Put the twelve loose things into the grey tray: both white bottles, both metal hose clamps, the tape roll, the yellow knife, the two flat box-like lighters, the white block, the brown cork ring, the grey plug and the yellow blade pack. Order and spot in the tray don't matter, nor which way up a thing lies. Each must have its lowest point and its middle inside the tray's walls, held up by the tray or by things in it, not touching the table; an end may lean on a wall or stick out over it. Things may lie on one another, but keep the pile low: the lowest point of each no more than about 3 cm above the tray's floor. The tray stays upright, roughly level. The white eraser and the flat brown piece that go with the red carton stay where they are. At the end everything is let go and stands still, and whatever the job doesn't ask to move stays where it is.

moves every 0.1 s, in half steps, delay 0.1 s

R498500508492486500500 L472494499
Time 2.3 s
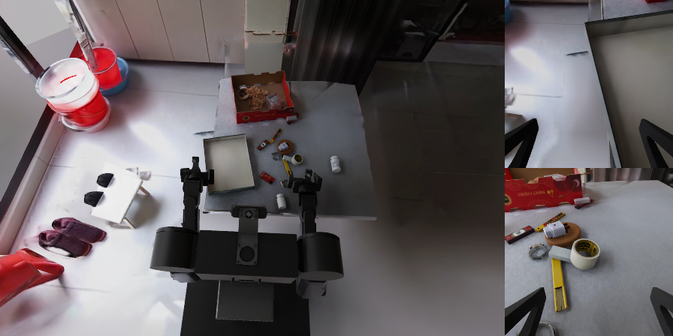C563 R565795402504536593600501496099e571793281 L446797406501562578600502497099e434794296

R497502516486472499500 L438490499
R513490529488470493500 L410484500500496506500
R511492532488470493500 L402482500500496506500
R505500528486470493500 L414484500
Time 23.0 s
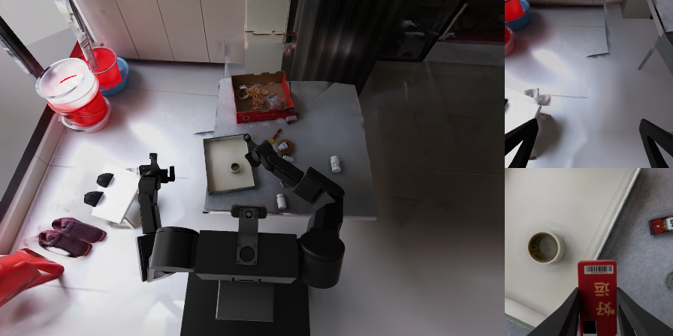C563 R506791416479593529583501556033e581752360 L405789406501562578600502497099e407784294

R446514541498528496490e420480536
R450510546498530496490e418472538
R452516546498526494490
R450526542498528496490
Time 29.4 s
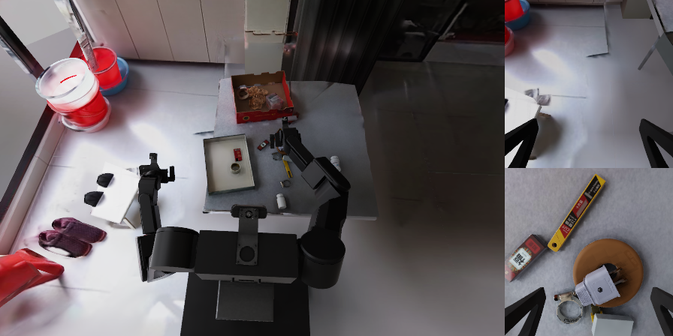C563 R545800443498595532600499506100e586743363 L405789406501562578600502497099e407784294

R515480513
R513482511
R506490506
hold
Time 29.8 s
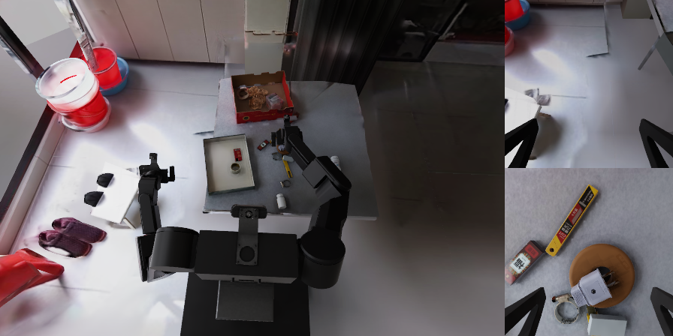C563 R546798444499594534600500505100e587743363 L405789406501562578600502497099e407784294

hold
hold
R502524504
R504544508
R504544502
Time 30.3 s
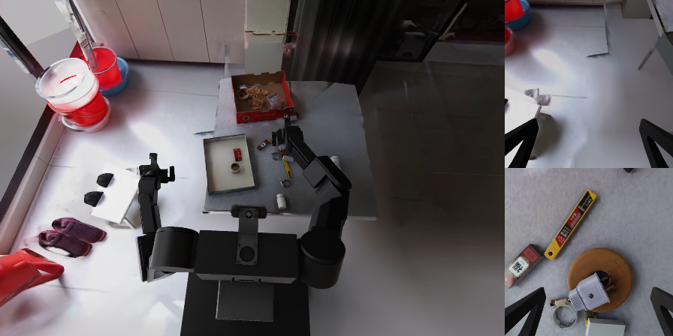C563 R548799446499593536600500505100e587743363 L405789406501562578600502497099e407784294

R492540494
R482540493
R485540489
R487534489
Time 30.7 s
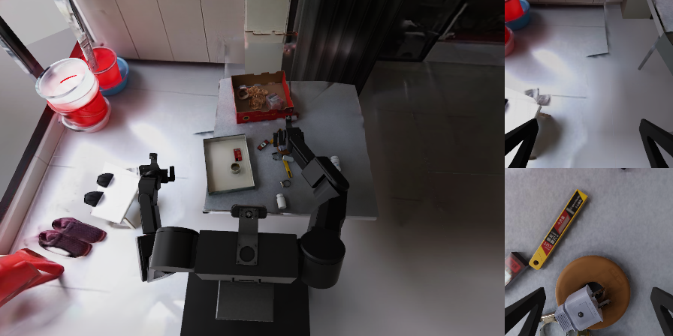C563 R549803447499593536600499504100e585744364 L405789406501562578600502497099e407784294

R490528490
R488526493
R486528491
R485528489
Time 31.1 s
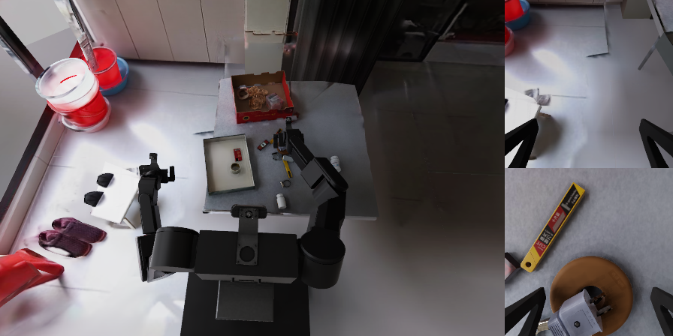C563 R549806448500593536600499504100e584745363 L405789406501562578600502497099e407784294

R485528489
R486528491
R486526491
R486524491
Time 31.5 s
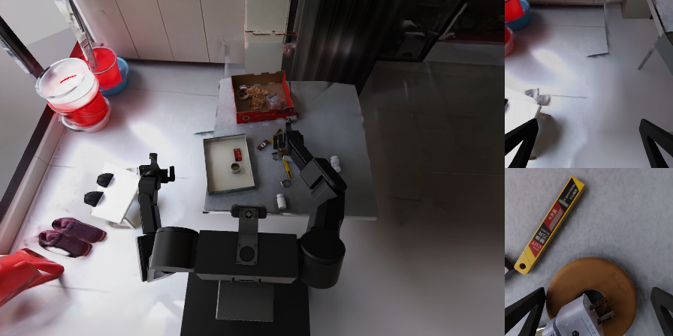C563 R549809447500593536600499504100e583745363 L405789406501562578600502497099e407784294

R486522491
R488520491
R486516491
R486516491
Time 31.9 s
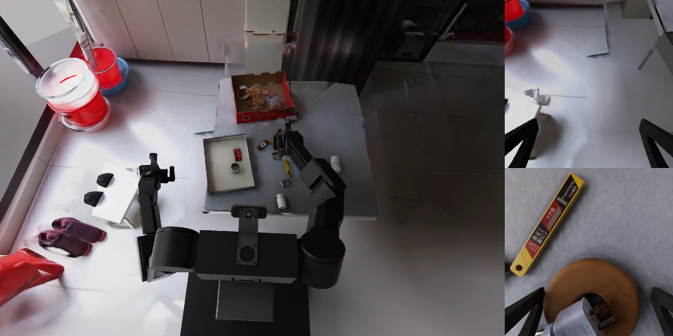C563 R549810448500593536600499504100e583746363 L405789406501562578600502497099e407784294

R486514491
R486514491
R488512493
R494506496
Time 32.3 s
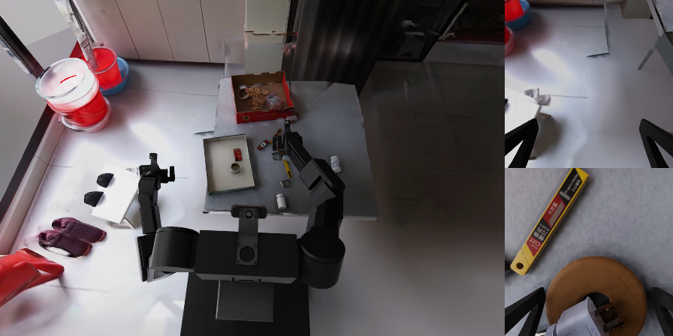C563 R549811447499594535600499504100e582746363 L405789406501562578600502497099e407784294

R494506494
R494506494
R494506496
R494506496
R494506496500498500460
R494506496498498500460
R500506494498500500460
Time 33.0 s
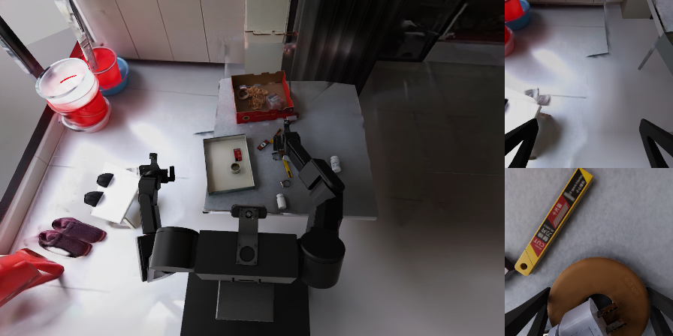C563 R548811447499594535600500504087e582746363 L405789406501562578600502497099e407784294

R500504496500500500460
R500504496498500500460
R500484496
R500464496
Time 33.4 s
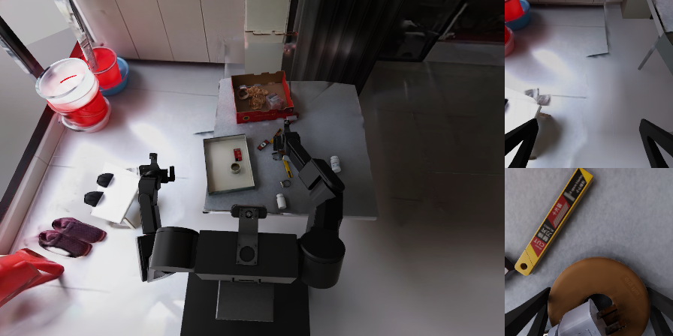C563 R548811447499594535600500504086e582746363 L405789406501562578600502497099e407784294

R504430502
R507398512506498500490
R515418519510500500490
R513438527512500497490
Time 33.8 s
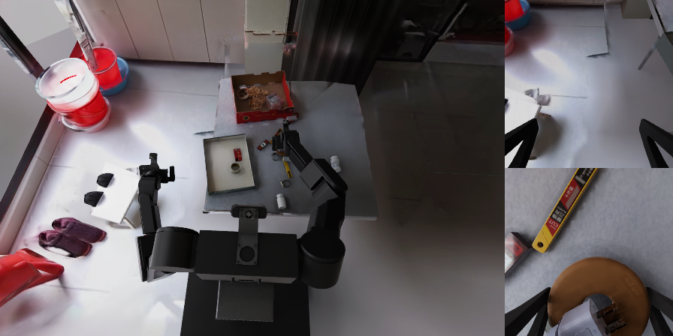C563 R546805443498595530600501504086e584745363 L405789406501562578600502497099e407784294

R509466518508500498490
R509472516506500498490
R509474514506500498490
R511474516506500498490
R511476514
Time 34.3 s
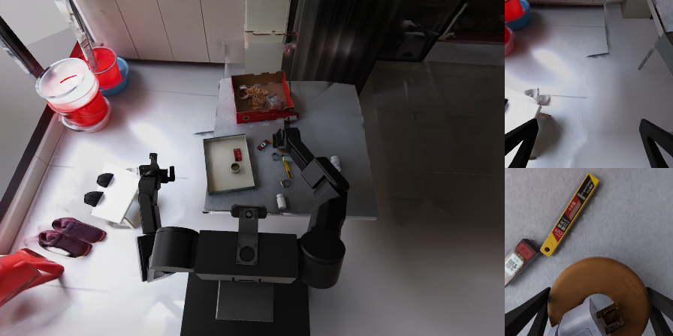C563 R546802444497595532600501504086e586744363 L405789406501562578600502497099e407784294

R511482512
R506492504
hold
hold
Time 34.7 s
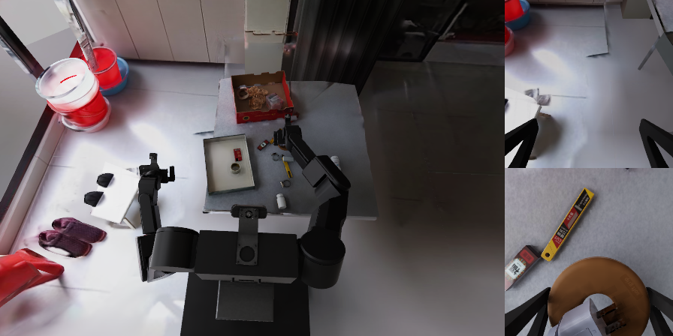C563 R547799446498594534600500504086e586742364 L405789406501562578600502497099e407784294

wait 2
R478488493500492500490
R455476484500484500490
R435472481502478502490
R427472481504478502490
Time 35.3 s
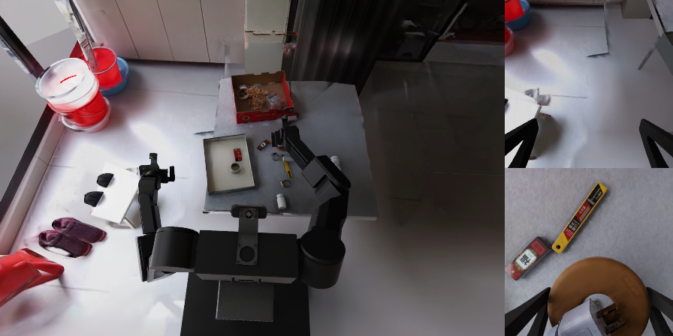C563 R543797443497594533599500510086e586742364 L405789406501562578600502497099e407784294

R425482479502478502490
R421490478500476502490
R415494476500474502490
R415494474500474502490
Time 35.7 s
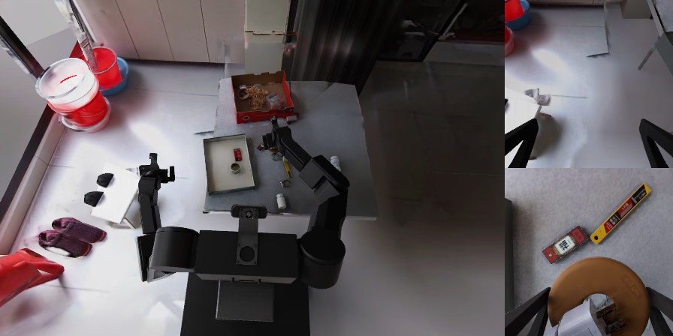C563 R532794439492594532597500525086e585742365 L405789406501562578600502497099e407784294

R419496476500476502490
R421496476502478502490
R419498474500476502490
R415498472500474502490
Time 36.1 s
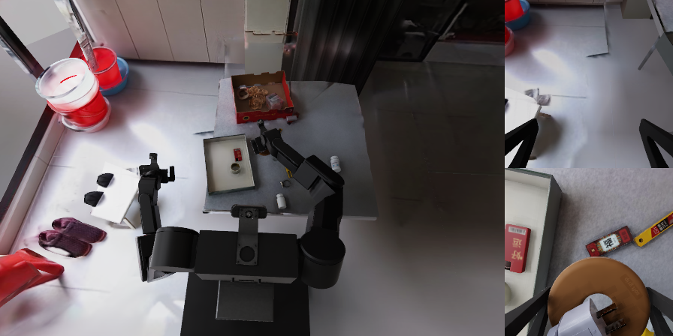C563 R518794435487594531592500539086e580743366 L405789406501562578600502497099e407784294

R419498474500478502490
R419496474500476502490
R419496474500476502490
R421494474500478500490
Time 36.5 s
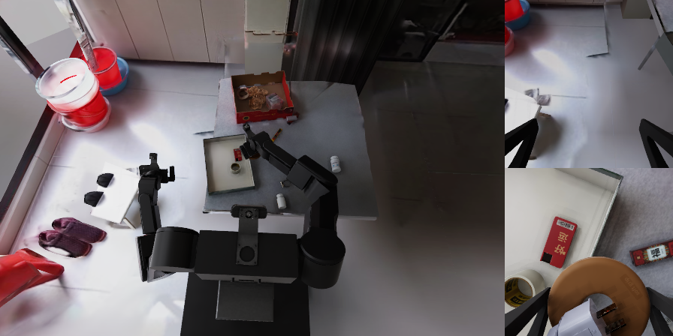C563 R504795430482594528584500554086e574743368 L405789406501562578600502497099e407784294

R421494476500478500490
R421494478500476502490
R425496477500478502490
R429500477500480500490
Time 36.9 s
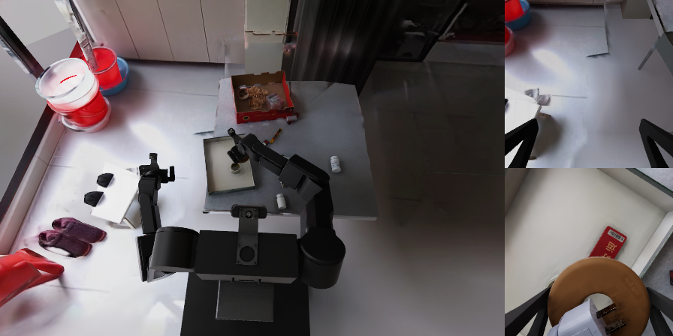C563 R490793424477594525574500567086e566743370 L405789406501562578600502497099e407784294

R429502477498480500490
R425500477498480500490
R427504477500480500490
R429510477500480502490
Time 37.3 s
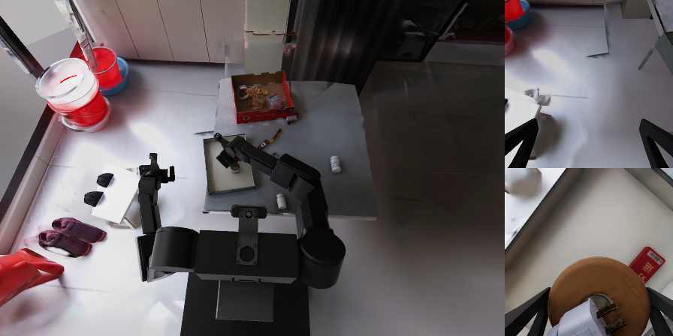C563 R477794419474594522563499578086e558742371 L405789406501562578600502497099e407784294

R441532481498484500490
R457544488498488500490e454500500
R478540491496494498490
R494540496
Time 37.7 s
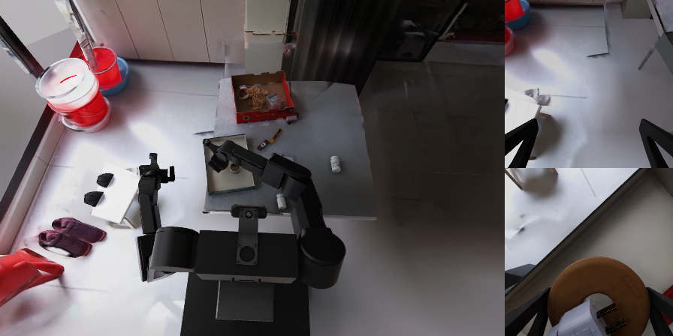C563 R466799416470594519553499585086e550742372 L405789406501562578600502497099e407784294

R494536498
R492538492
R492536490
R491534488
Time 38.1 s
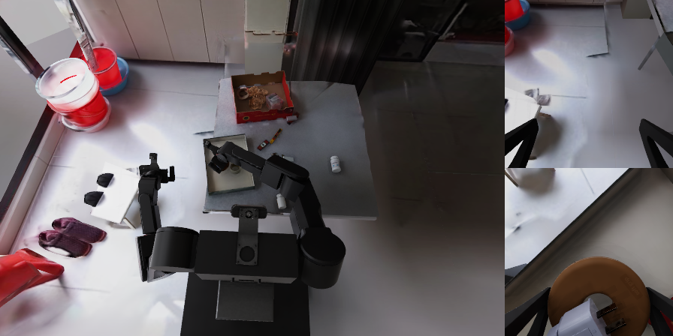C563 R467803418471594520554499584086e548742372 L405789406501562578600502497099e407784294

R491528488
R491524488
R489526488
R489524488
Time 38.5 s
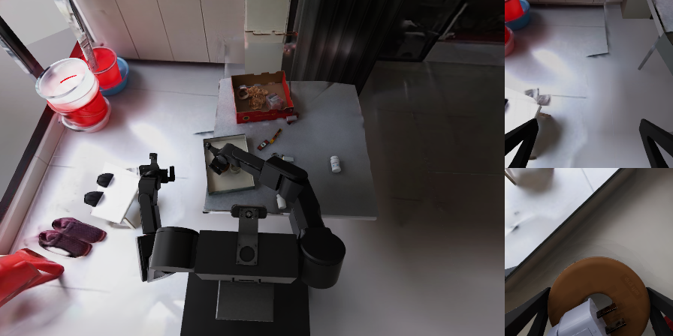C563 R467806418471594520554499584086e547743371 L405789406501562578600502497099e407784294

R491522488
R491518488
R491516488498500500514
R489514488496500500514
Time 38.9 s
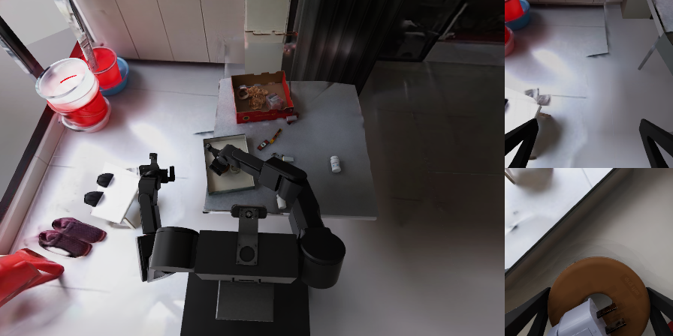C563 R467808418471594520554499584086e547744371 L405789406501562578600502497099e407784294

R487510487496498502513
R489510488
R494510490
R494510490
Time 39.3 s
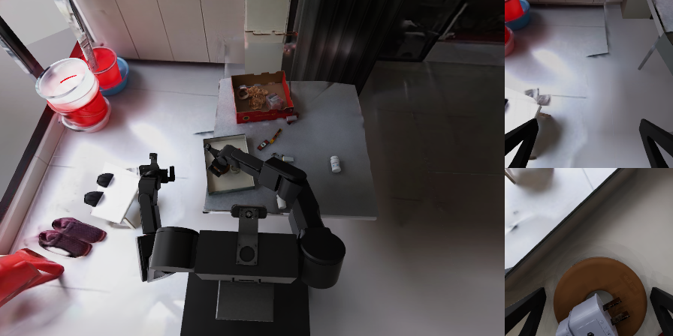C563 R466809418471594520553499585099e546744371 L405789406501562578600502497099e407784294

R494510490
R494506492
R498502496
hold
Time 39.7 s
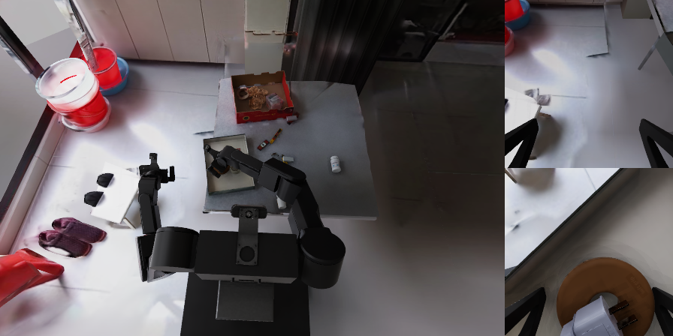C563 R466810417471594519553499585099e546744370 L405789406501562578600502497099e407784294

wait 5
R502468502
R506434504500502500500
R519414523506510504500
R534410543510516506500
R554432554510524506500
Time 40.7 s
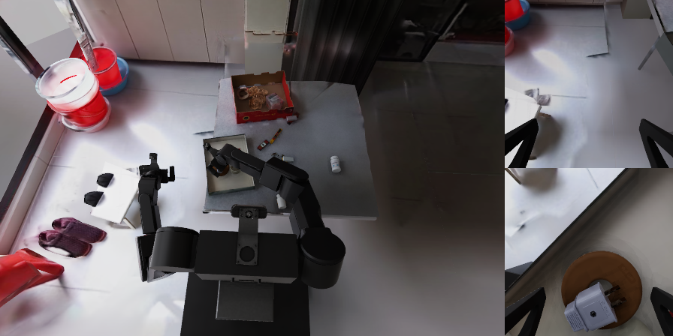C563 R467803415472594518557502582100e549744371 L405789406501562578600502497099e407784294

R563456555510530506500
R564476549510530506490
R562482545510530506490
R562490541508530506486
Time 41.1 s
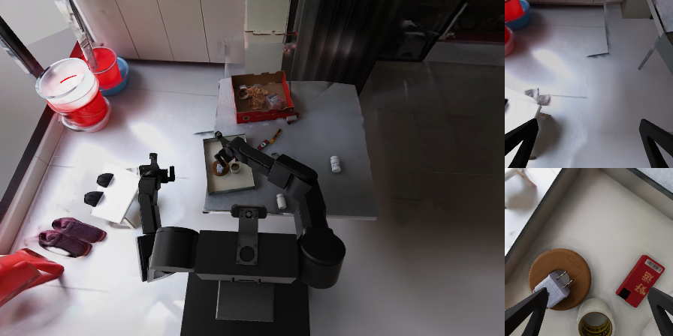C563 R478796425473592528573500568092e557743371 L405789406501562578600502497099e407784294

R564496541508530504491
R568494547508532504486
R570492549510532504491
R572492549510532502486
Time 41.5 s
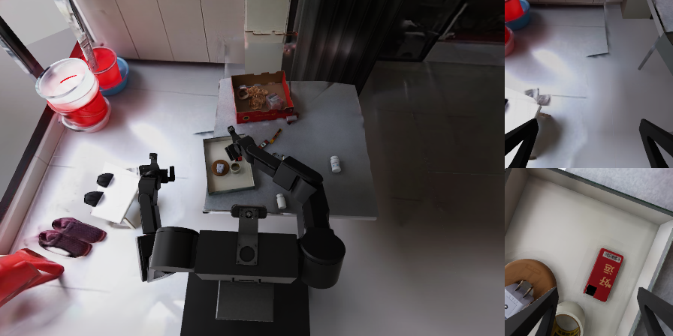C563 R489797432477590537586501551072e562746369 L405789406501562578600502497099e407784294

R572496545508532502491
R572496547508532502486e518516489
R574496549510534502491e514516489
R576502547506536504495
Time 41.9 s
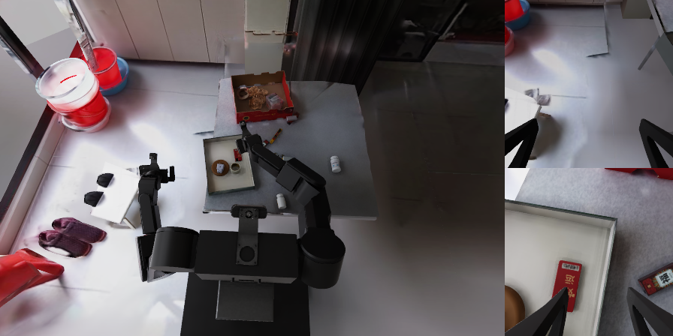C563 R500796439484587547595501532053e565748367 L405789406501562578600502497099e407784294

R576500547508534500500
R582496550510536498500
R580498548508534498500
R576500547508534498500
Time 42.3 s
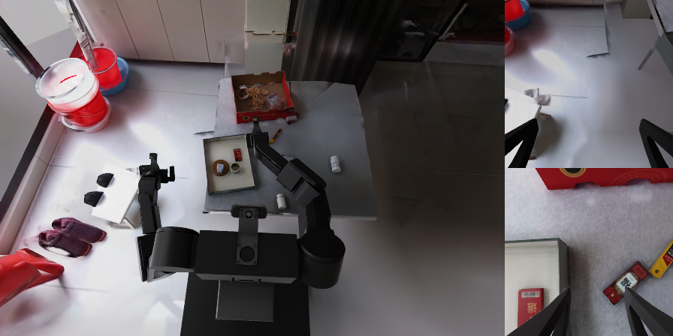C563 R512797447494584554600501509050e566749367 L405789406501562578600502497099e407784294

R576498547508534498500
R541492530506520500500
R535486530506518498500
R540484534508520498500
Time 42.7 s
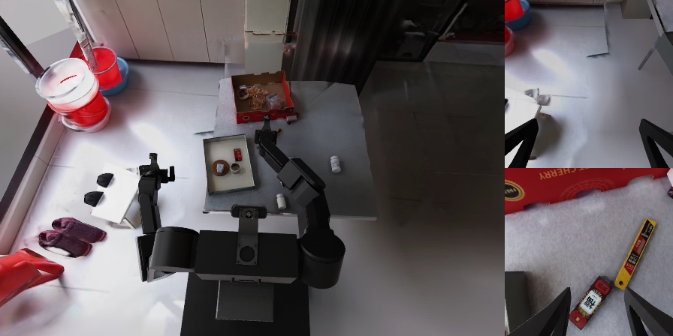C563 R523799453505582556600501491050e565750367 L405789406501562578600502497099e407784294

R546486534506520498500
R535478528506514498500
R529474529506512498500
R523476527506512500500
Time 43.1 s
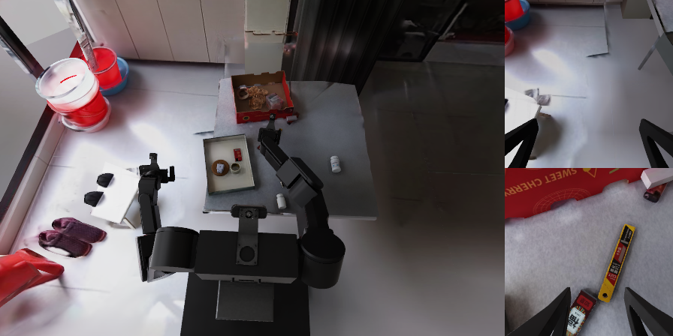C563 R529801456511581557598500481050e563749367 L405789406501562578600502497099e407784294

R523476527506512500500
R523476525506510500500
R523476523506510500500
R521476523504510500500
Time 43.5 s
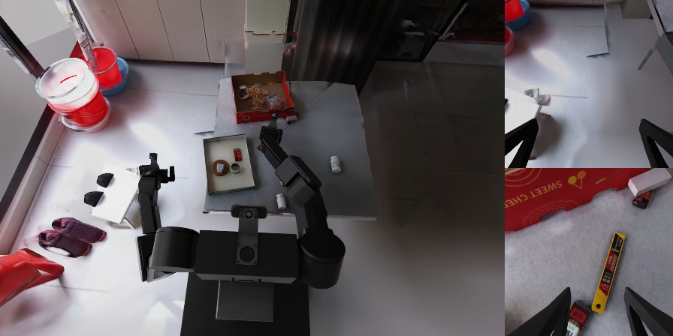C563 R532801458515580558597500475050e561748368 L405789406501562578600502497099e407784294

R519476523504510500500
R519474523506508498500
R515476517504506500500
R511478514
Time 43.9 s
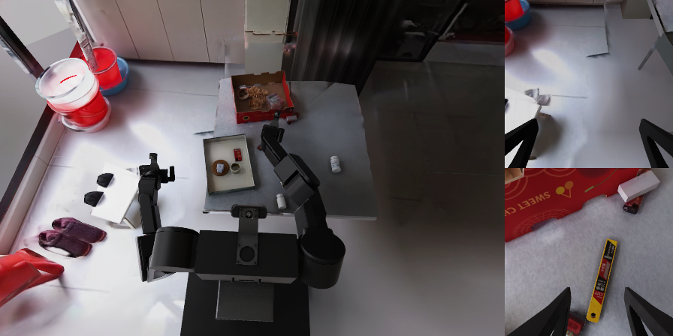C563 R534801460518580558596500471050e560747369 L405789406501562578600502497099e407784294

R507476514
R505474516
R507474516
R507474516
R505480512
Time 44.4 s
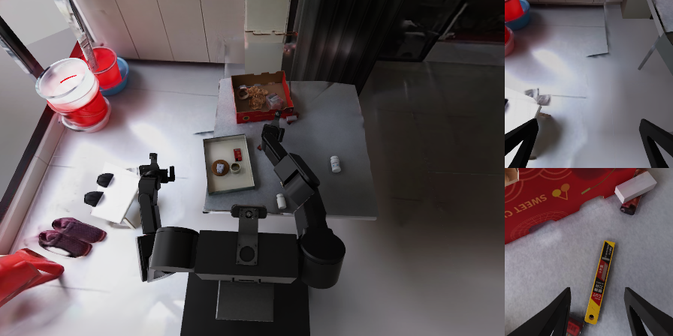C563 R535800461518580558595500469050e560747369 L405789406501562578600502497099e407784294

R504492504
hold
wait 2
R502522500
R502540498
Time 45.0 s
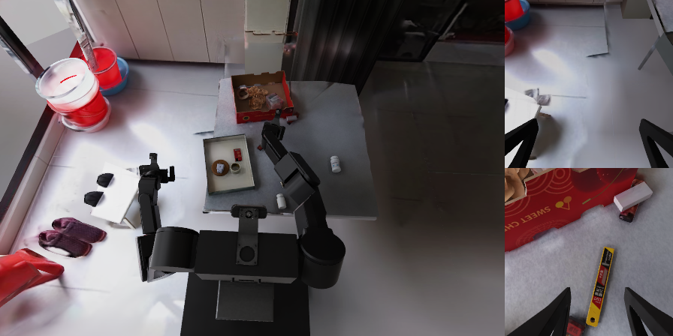C563 R536798462519578559595501469050e560746369 L405789406501562578600502497099e407784294

R502544492
R498542490
R498544490
R497546488
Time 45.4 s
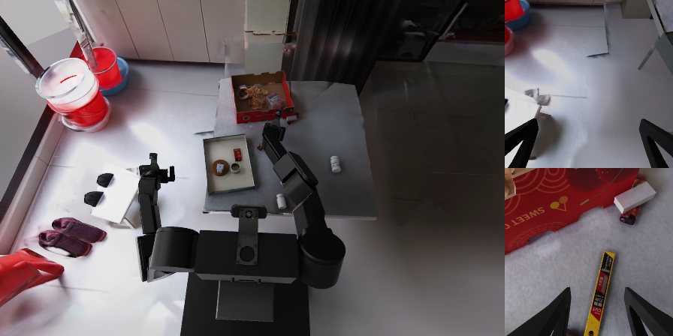C563 R536802464519577560595501469050e558746369 L405789406501562578600502497099e407784294

R498540490
R498532490
R500528490
R498526494
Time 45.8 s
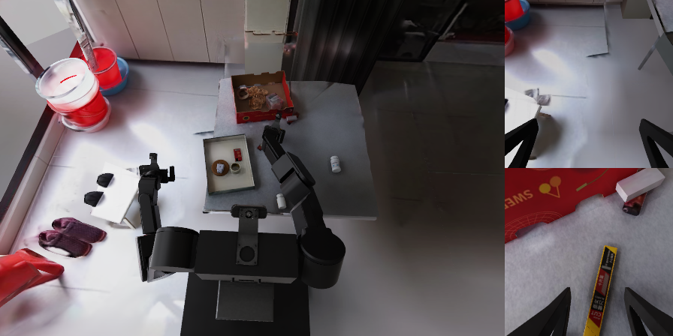C563 R537807463519578560595501469050e555747369 L405789406501562578600502497099e407784294

R498524492
R496518492
R496514496
R496514494
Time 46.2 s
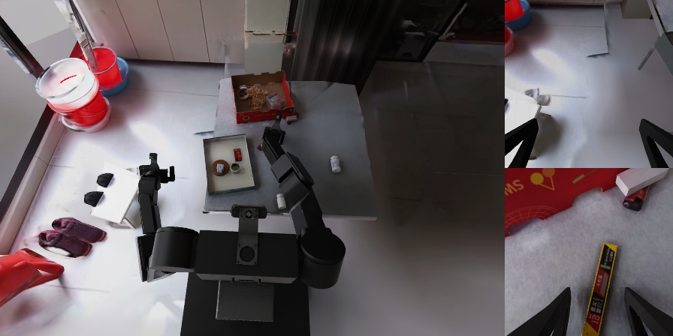C563 R537809463519578559595500469050e554747369 L405789406501562578600502497099e407784294

R494512494
R494508496
R494508496
R494506496
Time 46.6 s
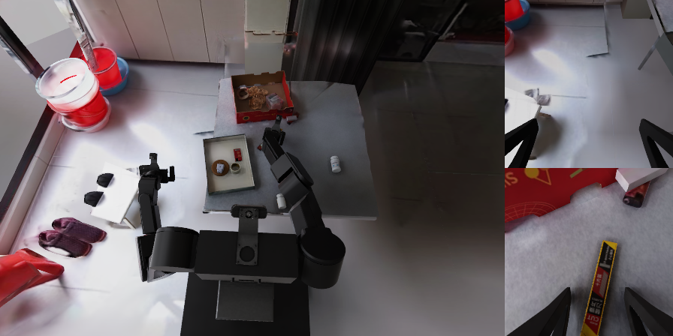C563 R537811463519578559595500468050e554747369 L405789406501562578600502497099e407784294

R494506496
R494504498
R494504498
R494504498
R494504496
R496504496500500500460
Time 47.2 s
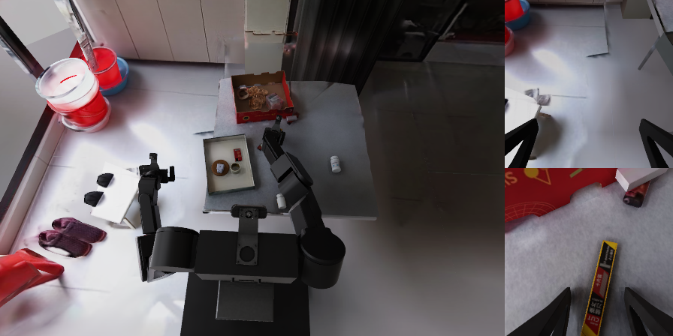C563 R537811463520578559595500468050e553746369 L405789406501562578600502497099e407784294

R494504498500500500460
R496506496500498500466
R500504498500500500486
R504504498500500498487
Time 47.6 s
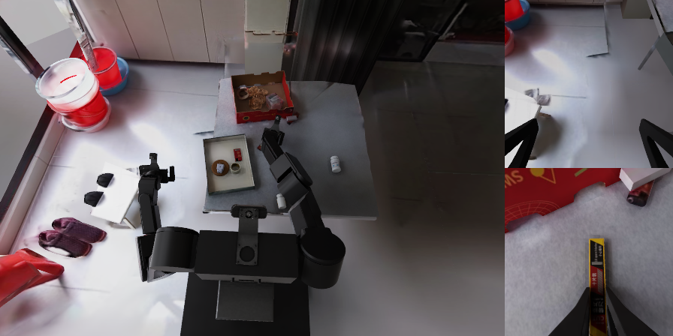C563 R536811463519578559595501469014e553747369 L405789406501562578600502497099e407784294

R506506496498500498487
R502504498500500500487
R504484498
R504464496
R486432495
R470400493506496498490
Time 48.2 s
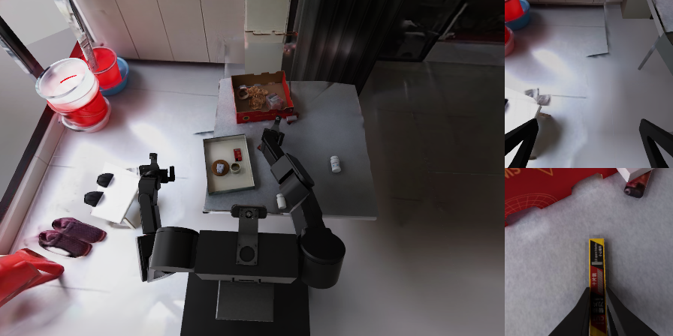C563 R536809460520581556594500466014e555748369 L405789406501562578600502497099e407784294

R460420506510492500490
R471456513510492500490
R498482508
R502486508
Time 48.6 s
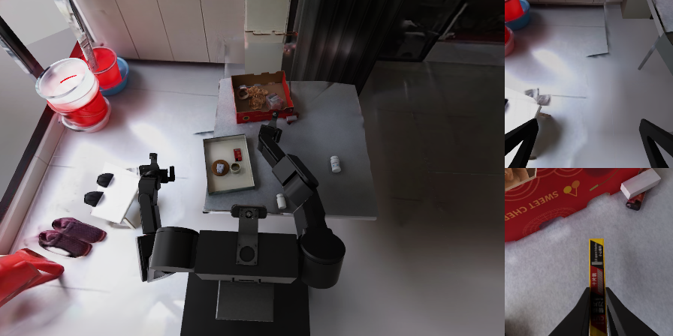C563 R531799459518580558595501468014e559748368 L405789406501562578600502497099e407784294

R502486508
R502486510
R502490506
R502490506
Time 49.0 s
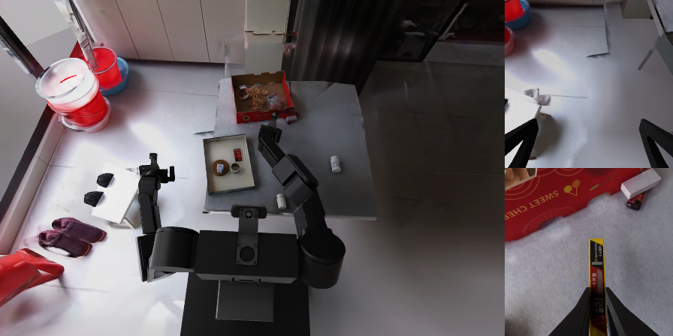C563 R531799459518580558595501469014e559748368 L405789406501562578600502497099e407784294

R502490506
R502492504
R500496502
hold
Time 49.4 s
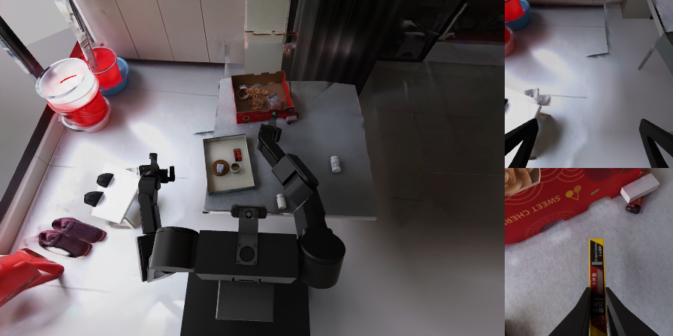C563 R531798459519579558595501469014e559747369 L405789406501562578600502497099e407784294

hold
R477486489500492500490
R455474478500484500490
R433472473504476502490
R430482467502476502490
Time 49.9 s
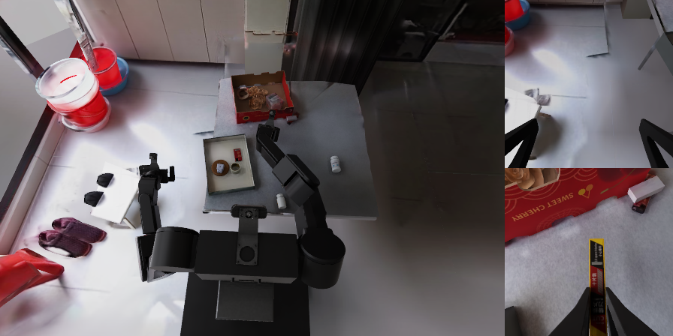C563 R527794457516579559597500475014e559747369 L405789406501562578600502497099e407784294

R432498461500478500490
R434510459498478500490
R432514457498476502490
R430512457498476502490
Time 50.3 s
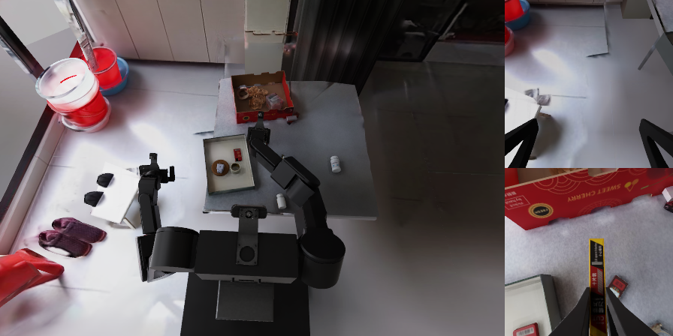C563 R514791452507578562599500489014e560748368 L405789406501562578600502497099e407784294

R430512457498476502490
R428510457498476500490
R428512455498476500490
R420512456498476502490
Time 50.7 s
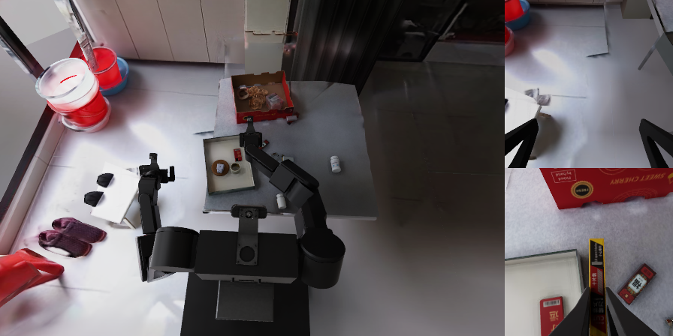C563 R503792446498578562600499505014e559750367 L405789406501562578600502497099e407784294

R422528456498476504490
R434536459498480502490
R458536468496488502490
R475538479496494502490
